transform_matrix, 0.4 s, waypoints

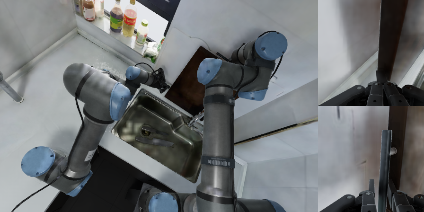R 642 -294 719, 59 -10 -80, -79 11 -60, 19. L 664 -123 313, 42 -76 -50, -87 -49 0, 0. Camera 4 0 1210, 48 -11 -87, 31 -91 28
right matrix: -0.151 -0.792 0.592 0.642 -0.988 0.115 -0.099 -0.294 0.010 -0.600 -0.800 0.719; gripper: 0.019
left matrix: 0.245 -0.873 0.422 0.664 -0.433 -0.488 -0.758 -0.123 0.868 0.003 -0.497 0.313; gripper: 0.000

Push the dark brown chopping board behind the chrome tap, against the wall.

right matrix: -0.151 -0.792 0.592 0.640 -0.988 0.114 -0.099 -0.321 0.011 -0.600 -0.800 0.720
left matrix: 0.245 -0.874 0.420 0.660 -0.433 -0.487 -0.759 -0.149 0.867 0.004 -0.498 0.313
